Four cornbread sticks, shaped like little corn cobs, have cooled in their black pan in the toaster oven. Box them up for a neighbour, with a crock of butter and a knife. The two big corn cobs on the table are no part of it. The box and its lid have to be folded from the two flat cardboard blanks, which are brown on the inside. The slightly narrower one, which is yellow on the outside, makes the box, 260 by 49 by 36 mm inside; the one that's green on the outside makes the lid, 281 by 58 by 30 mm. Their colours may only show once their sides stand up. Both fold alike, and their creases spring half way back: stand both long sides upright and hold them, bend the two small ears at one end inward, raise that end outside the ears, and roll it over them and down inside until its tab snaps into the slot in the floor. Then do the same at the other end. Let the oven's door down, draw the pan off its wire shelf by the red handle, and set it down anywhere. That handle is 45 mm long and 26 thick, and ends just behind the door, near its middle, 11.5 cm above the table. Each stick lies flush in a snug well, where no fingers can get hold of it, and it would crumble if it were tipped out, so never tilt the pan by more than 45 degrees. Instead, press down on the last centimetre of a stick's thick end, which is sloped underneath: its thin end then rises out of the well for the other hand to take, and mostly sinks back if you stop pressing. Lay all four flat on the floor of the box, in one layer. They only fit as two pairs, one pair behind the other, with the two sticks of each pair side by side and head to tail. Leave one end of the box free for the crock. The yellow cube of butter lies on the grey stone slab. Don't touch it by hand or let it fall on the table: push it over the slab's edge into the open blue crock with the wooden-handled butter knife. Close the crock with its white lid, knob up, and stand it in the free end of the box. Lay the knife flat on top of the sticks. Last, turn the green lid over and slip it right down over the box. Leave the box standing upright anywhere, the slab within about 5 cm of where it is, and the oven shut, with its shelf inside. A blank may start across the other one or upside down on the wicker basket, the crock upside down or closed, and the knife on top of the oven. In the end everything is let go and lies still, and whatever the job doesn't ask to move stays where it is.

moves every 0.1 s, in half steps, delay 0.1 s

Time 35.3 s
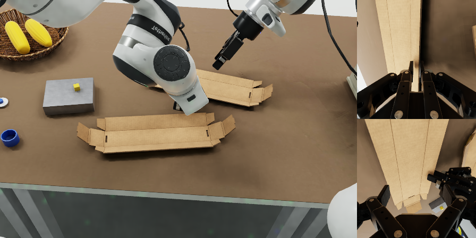C548 R531662447443578475481458411087e589556359 L511677435514579559482561423015e422555356

L498498508502502500485
L498496508502502500485
L498496508502502500486
L496498506502500500492
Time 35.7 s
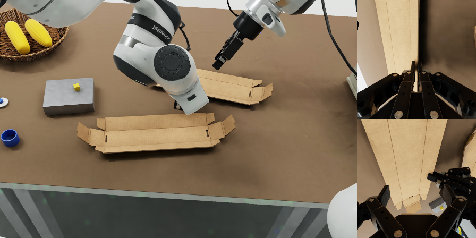C548 R531662447443578475481458411087e589556359 L511676436515579559481561423007e422556356

L496500504502500500493
L496500504502500500493
L496500504
L496500504
L496500504
L496500504
L496500504
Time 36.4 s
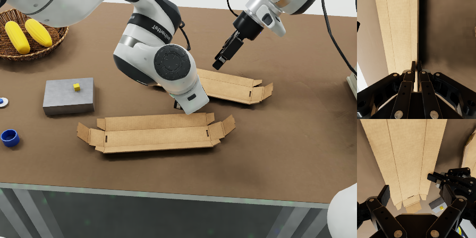C548 R531662447443578475481458411087e589556359 L511676436515579559481561423007e422556356

L496500504
L496500502
hold
hold
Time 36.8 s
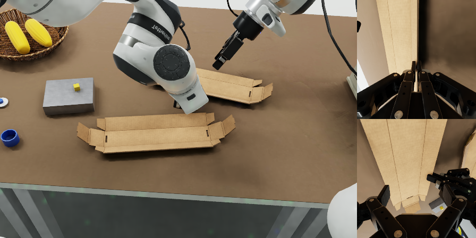C548 R531662447443578475481458411087e589556359 L511676437515579560480562424006e422556356

hold
hold
hold
hold
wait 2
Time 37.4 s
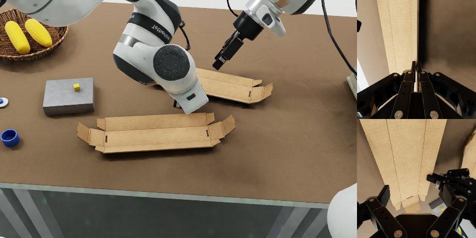C548 R531662447443578475481458412087e589556359 L511676437515579560481562424006e422556356

L498502498
L498502498
L498502498
R500502500 L500496504492498502494
R498504500500498500500 L505490510484498503494
R496506500 L504488508472496506494
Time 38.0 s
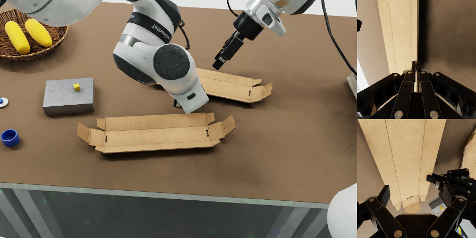C548 R531662447443578475481457412087e589556359 L511676437514579559482561423006e421556356

R496510500500494500500 L506486504462498508494
R494512500500494500500 L510488497457498511494
R494514500500492500500 L510490493455498511495
R492516500500490500500 L513492487455498511495
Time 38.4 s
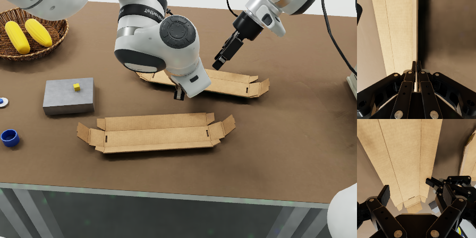C548 R530663447443578474481457411087e589556360 L509674438509589545484546413005e419556358

R492516502500490498500 L515492481453498511495
R494516504500490498500 L517494479450498509495
R494516504500490498500 L517494477448498509495
R494516504500490498500 L517496477448498507495
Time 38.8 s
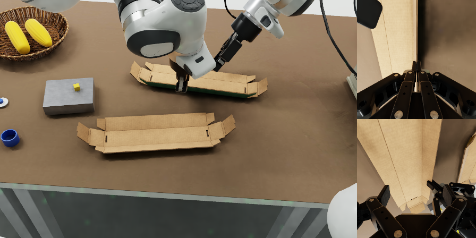C548 R530664447444578473483457411087e589557360 L509674437504597525487526404004e418559363

R494516504500488498500 L517498477448498507495
R492516504500488498500 L519498479460502504496
R492516506500488498500 L519500481472504502496
R494514506502490498500 L519502481482506499496
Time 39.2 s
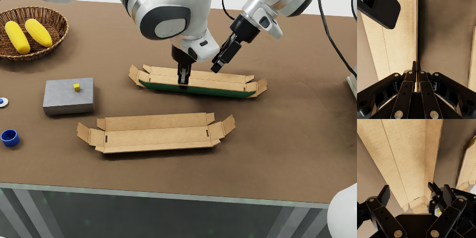C548 R529665447444578472486457411087e589558362 L509673436500600507491507401004e418563368

R496512506502492498500 L519506479486506499496
R498510506500494498500 L517508477488508499496
R498508506500494498500 L517510477490508499496
R498508506500494498500 L517510477490508499496
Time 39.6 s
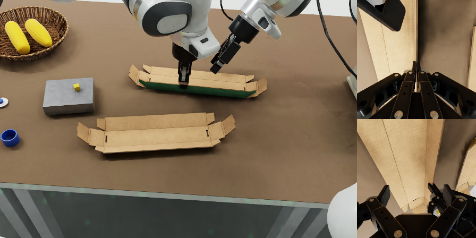C548 R529666447445578471487458410087e588558362 L509673437499600504491504400004e418564369

R498508504500494498500 L517510477490508499496
R498508504500494498500 L517510477490508499496
R498508504500494498500 L517510477490508499496
R498508504500494498500 L517510477490508499496
R498508504500494498500 L517510477490508499496
R498508504500494498500 L517510477490508499496
R498508504 L517510477490508499496
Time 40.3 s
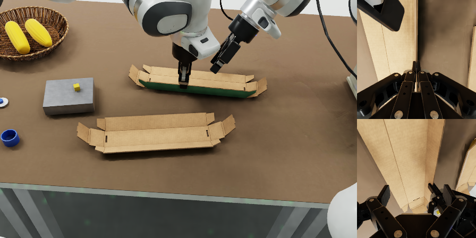C548 R529666447445578471488458410087e588559363 L509673437499600504491504401004e418564369

R498506502 L517510477490508499496
R500504502 L517510477490508499496
L517510477490508499496
L517510477490508499496
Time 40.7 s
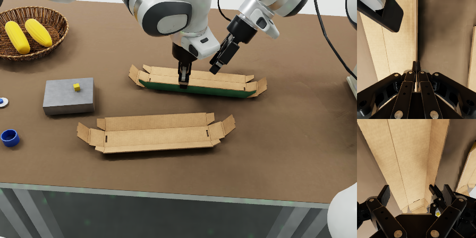C548 R528667448446578470489457410087e588560364 L509673437499600504491504401004e418564369

L517510477490508499496
L517510477490508499496
L517510477490508499496
L517510477490508499496
L517510477490508499496
L517510477490508499496
L517510477490508499496
R498506504 L515510481490506499496
R495516510 L513510485490506499496
R491524515500498500500 L511510487490506499496
R487532521 L512510491490504499496
R487528521 L510510491490506499496
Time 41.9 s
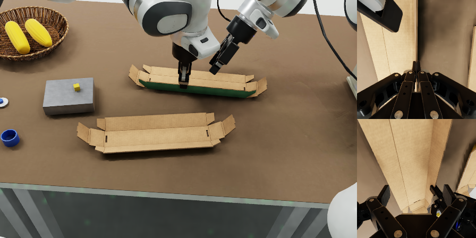C548 R528668448446578469489457410087e588561365 L509673437499600504491504400004e418565369

R489528519 L508508494490504499496
R491526515 L506508496490504499496
R493522512 L506508494490504499496
R495522510 L504508498492504498496
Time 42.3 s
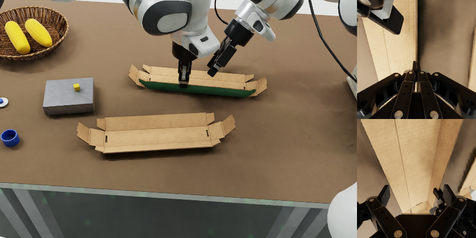C548 R527671449446578468490457410087e587563367 L509673437499600504492504400003e418565370

R494522508 L504508500492506498496
R494522508 L504508498492506498496
R494522508 L504508496492506498496
R495522510 L504508494492506500496
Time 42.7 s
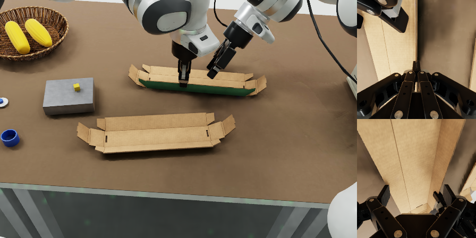C548 R527673449446578467491456411087e587564368 L509673438500600503493503400003e418565370

R494522508 L504508494492506500496
R494520508 L504508494492506500496
R494518508 L504508494492506500496
R494516508 L504508494492506500496
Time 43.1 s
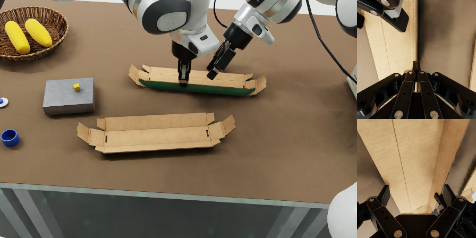C548 R527674449446578468491456410087e587564368 L509673438500600503493503400003e418565370

R494514508 L504508494492506500496
R494512506 L504508494492506500496
R496510504 L504508494492506500496
R498508502 L504508494492506500496
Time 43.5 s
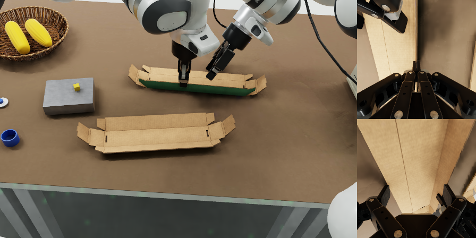C548 R527675450446578469490457410087e587565369 L509673438500600503493503400003e418565370

R498508500 L504508492492508500496
R498508500 L504508492492508500496
R498508500 L504508492494506500496
R498508500 L504508492494506500496
